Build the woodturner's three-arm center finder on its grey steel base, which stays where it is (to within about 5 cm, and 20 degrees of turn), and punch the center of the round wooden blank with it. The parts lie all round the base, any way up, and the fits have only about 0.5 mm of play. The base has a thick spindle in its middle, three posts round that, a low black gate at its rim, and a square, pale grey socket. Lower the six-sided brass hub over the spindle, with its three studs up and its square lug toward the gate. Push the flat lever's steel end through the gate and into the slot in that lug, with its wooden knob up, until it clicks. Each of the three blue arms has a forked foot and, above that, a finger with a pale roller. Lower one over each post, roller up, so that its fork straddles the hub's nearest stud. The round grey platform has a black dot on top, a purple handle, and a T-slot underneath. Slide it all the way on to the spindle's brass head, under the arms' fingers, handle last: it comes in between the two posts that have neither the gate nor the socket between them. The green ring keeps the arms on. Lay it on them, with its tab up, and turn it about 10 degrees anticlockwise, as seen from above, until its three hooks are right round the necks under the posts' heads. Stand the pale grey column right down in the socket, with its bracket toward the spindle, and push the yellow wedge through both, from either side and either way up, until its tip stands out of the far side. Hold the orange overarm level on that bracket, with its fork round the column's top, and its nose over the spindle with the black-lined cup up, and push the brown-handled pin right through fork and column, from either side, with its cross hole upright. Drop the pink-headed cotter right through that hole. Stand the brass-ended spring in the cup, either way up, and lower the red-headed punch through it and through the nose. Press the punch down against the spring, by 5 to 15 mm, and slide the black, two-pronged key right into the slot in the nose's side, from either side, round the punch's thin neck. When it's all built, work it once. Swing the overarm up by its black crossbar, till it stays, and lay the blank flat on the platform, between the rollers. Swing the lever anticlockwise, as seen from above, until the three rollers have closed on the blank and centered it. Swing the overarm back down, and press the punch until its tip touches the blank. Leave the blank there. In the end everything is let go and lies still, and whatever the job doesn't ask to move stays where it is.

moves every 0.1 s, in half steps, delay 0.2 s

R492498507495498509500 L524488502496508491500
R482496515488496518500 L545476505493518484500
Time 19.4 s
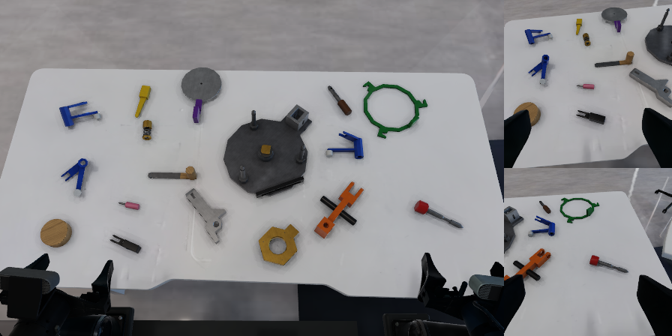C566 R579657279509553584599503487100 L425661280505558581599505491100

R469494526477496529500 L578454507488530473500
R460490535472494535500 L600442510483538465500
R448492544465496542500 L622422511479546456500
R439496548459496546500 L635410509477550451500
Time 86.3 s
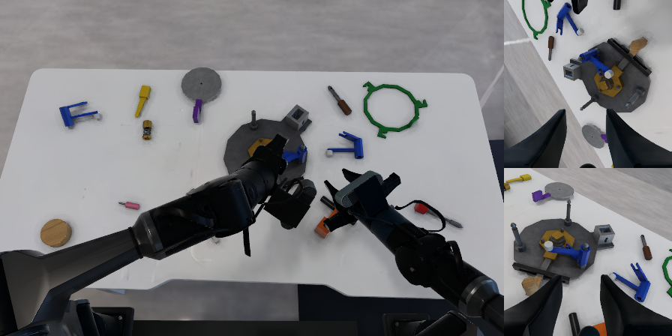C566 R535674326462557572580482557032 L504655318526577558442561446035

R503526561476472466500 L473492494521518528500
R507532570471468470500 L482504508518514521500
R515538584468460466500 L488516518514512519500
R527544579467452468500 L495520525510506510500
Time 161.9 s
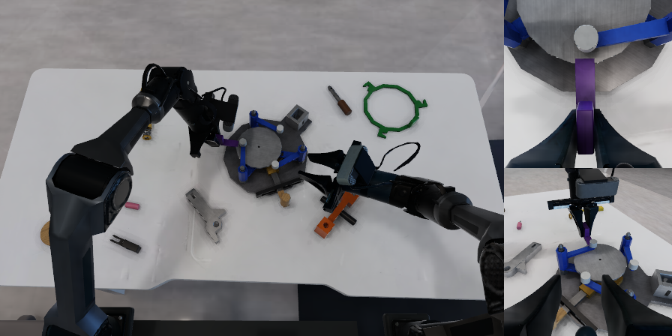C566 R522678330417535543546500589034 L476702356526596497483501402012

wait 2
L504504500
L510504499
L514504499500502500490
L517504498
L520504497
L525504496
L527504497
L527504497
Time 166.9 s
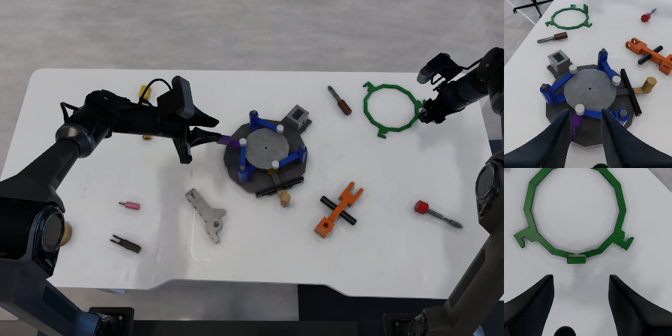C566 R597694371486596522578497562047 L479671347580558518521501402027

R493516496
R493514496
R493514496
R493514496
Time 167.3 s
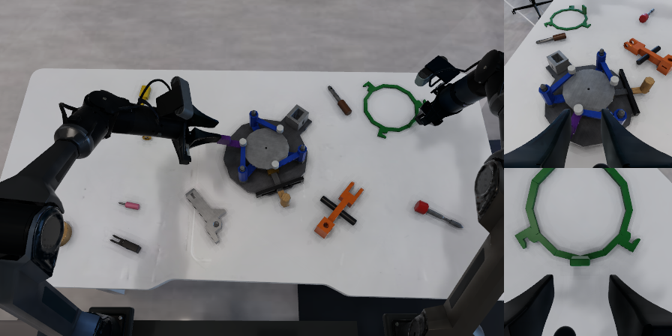C566 R597695370485596522578498563047 L479671347580557517520501402027

R493512496
R495508497
R497504498
hold
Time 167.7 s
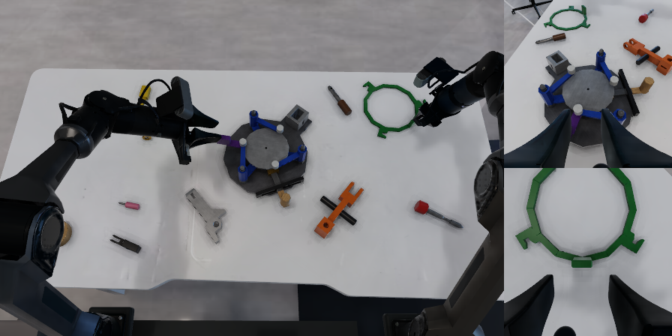C566 R596696370484597521578499563047 L479671347580557517520501402027

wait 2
R496516503
R494530506
R492544510
R492550514
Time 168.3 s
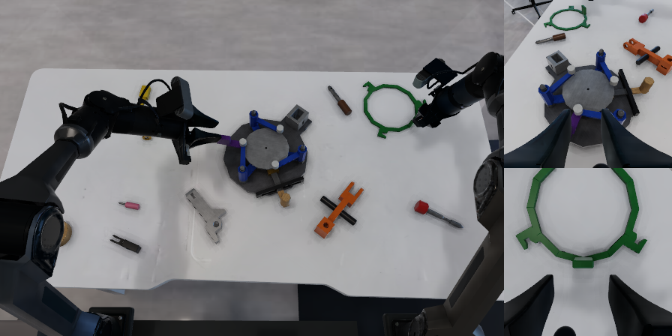C566 R596698370484597520578500563047 L479671347580557517520501402027

R491546516
R492540514
R493530512
R496522511
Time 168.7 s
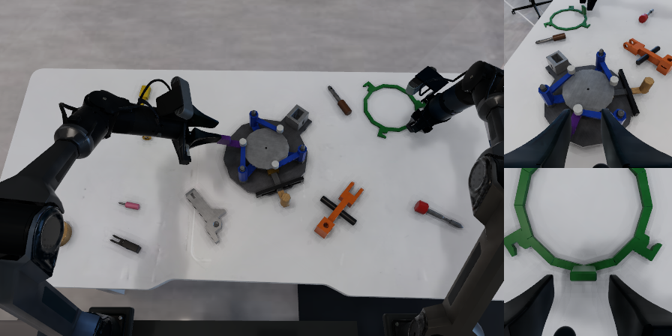C566 R595706371484597519578501563047 L479671347580557517520501402027

R497514510
R495510509
R496504507
R497500505
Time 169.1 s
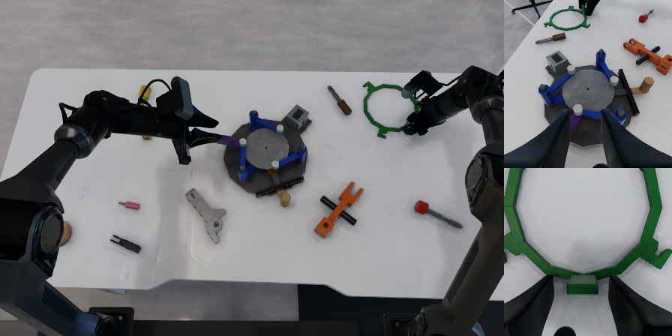C566 R594710372484597519578501563047 L479671347580557517520501402027

R497500505
R500500504
R500500504
hold
hold
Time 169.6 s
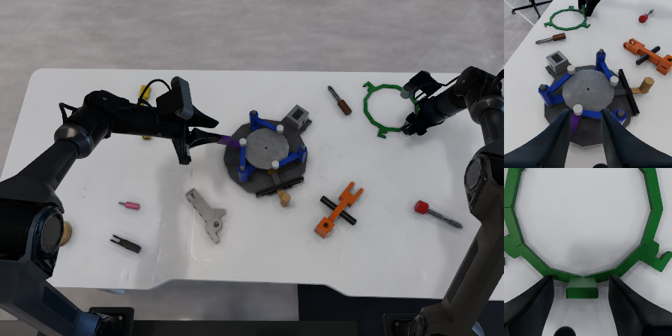C566 R594710372484597520578500563047 L479671347580557517520501402027

R499500502498500499460
R500500500498500499460
R500498500498500499468
R500496500500500500478
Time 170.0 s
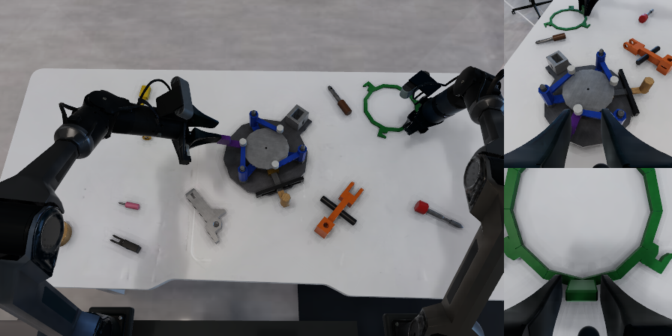C566 R594710373484597520578500563024 L479671347580557517520501402027

R500496500500500500478
R503498499498500499478
hold
hold
hold
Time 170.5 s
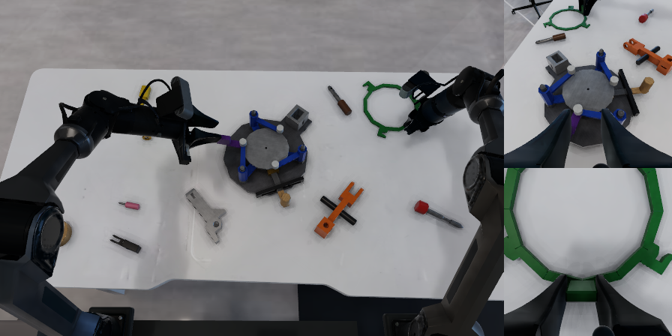C566 R594710373484597520578499563023 L479671347580557517520501402027

hold
hold
hold
R500476500 L498500499500502500540
R499454502 L496498500498502499540
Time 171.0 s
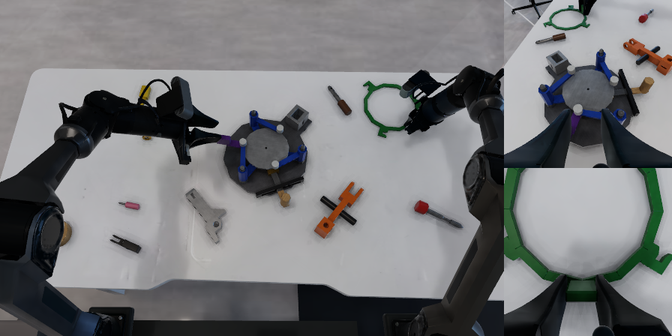C566 R594710373485597520578500563023 L479671347580557517520501402027

R477430503503502499490 L496498500498502499540
R458410506504504497490 L498500499500502500539
R420400508505510498490 L498504499500500500526
R391398506507514499490 L500504500500500500510
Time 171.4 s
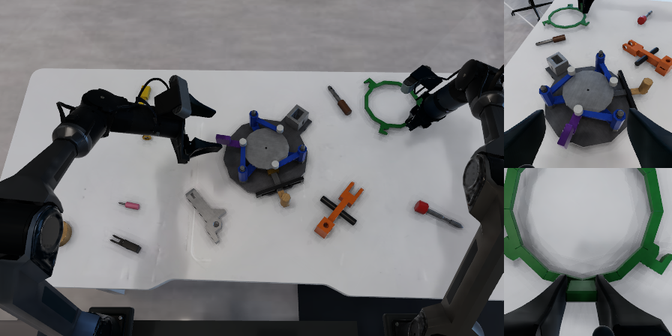C566 R592703373485597519578500562023 L479670347581557516519501402089

R371402497509518500490 L500504500
R365406491509520500490 L501504498
R363414479508522502490 L501504498
R363422470507524504490 L500504500
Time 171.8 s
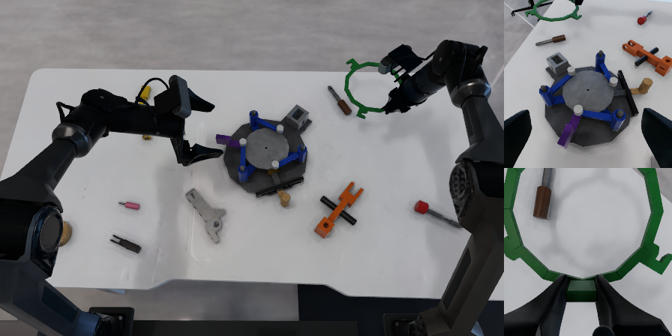C566 R571687374487596524583497556023 L479670347581557516519501402099

R364434456504526505490 L500504500
R364444448503526506490
R365460434499526506490
R367472426497526505490
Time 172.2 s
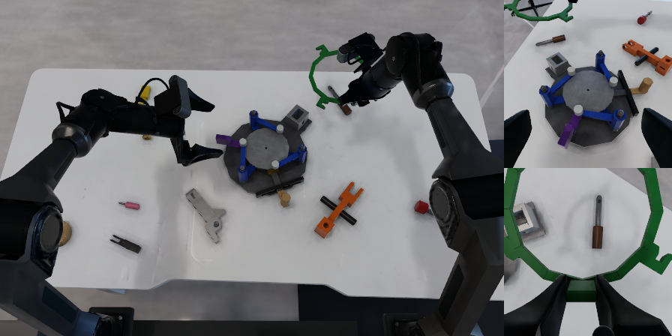C566 R547676368489595528589498545023 L479670347581557516519501402099

R374490414495528504490
R379502405494528503490
R393510404495528502490
R404514405496526500490
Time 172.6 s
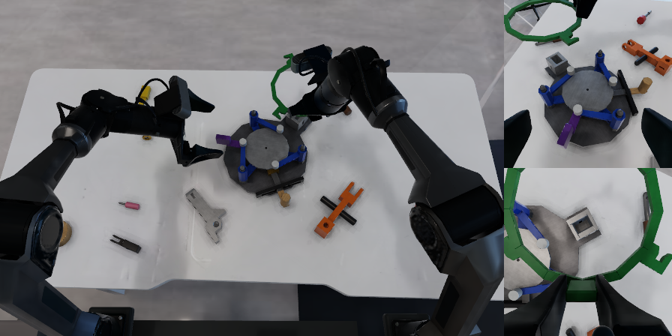C566 R524674355491596526595500532024 L479670346581557516519501402099

R422518413497524501490
R435522420498522499490
R460534448500516500490
R479544472502510501490
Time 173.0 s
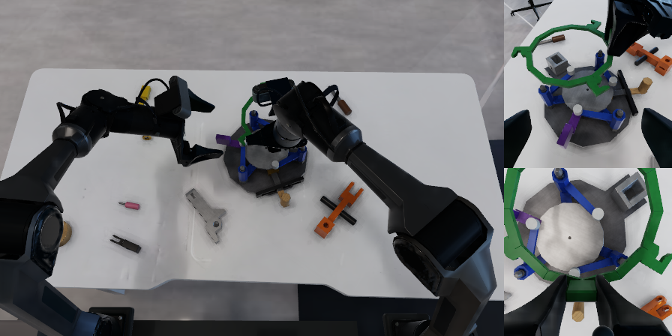C566 R508678339496597523598500519024 L479670346581557516519501402099

R492544493503504502490
R498540503505502503490
R499524506
R501514507
